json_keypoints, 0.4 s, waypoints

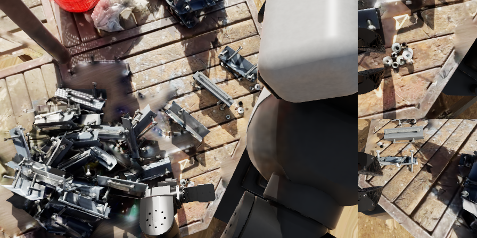R 157 -361 118, 4 50 -87, -18 -85 -50, 18. L 158 255 28, -11 -7 -99, -54 84 0, 27. Camera 171 210 1165, 7 -15 -99, -90 -45 0
{"right": {"points": [152.4, -421.0, 221.9, 160.4, -344.9, 127.5, 153.6, -377.0, 108.7]}, "left": {"points": [171.1, 264.0, 146.6, 145.3, 275.0, 27.6, 170.3, 235.7, 27.7]}}

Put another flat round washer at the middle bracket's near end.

{"right": {"points": [152.3, -420.7, 222.0, 160.4, -344.7, 127.5, 153.5, -376.9, 108.6]}, "left": {"points": [165.6, 263.7, 138.8, 139.3, 272.9, 19.9, 166.0, 235.7, 19.9]}}
